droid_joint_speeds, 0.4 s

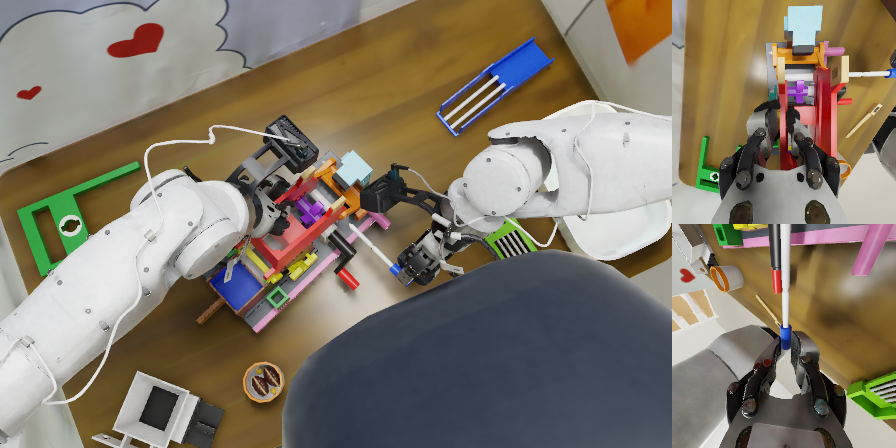R joints 5 -29 -32 -116 32 12 41, 250 -120 110, -17 55 -81, 28 -77 -58, 13. L joints 6 -58 6 -97 15 -5 -48, 416 3 155, 16 -45 -88, -94 -33 0, 7. Camera 179 25 1030, 20 -9 -98, -42 -91 0

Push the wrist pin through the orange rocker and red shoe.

[-0.01, 0.00, 0.01, 0.02, 0.02, -0.02, 0.00, 1.00, 0.03, 0.11, 0.00, -0.08, 0.04, -0.02, 0.13, 1.00]
